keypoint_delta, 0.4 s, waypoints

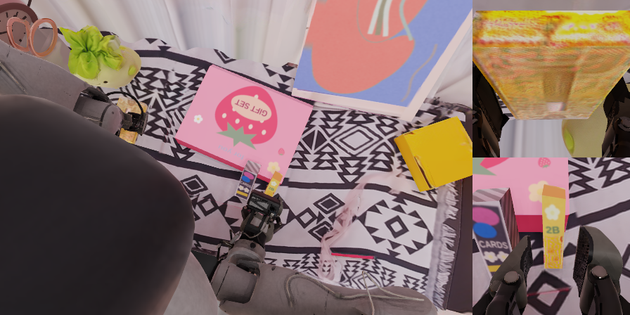R 91 897 87, 35 48 81, 92 0 -39, 37. L -297 958 315, 2 96 29, -97 -5 23, 86. Camera 1009, 1 98 21, 100 -1 0

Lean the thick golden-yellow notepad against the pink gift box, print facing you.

R497500500500499502508498498 L505486502535504481457499508
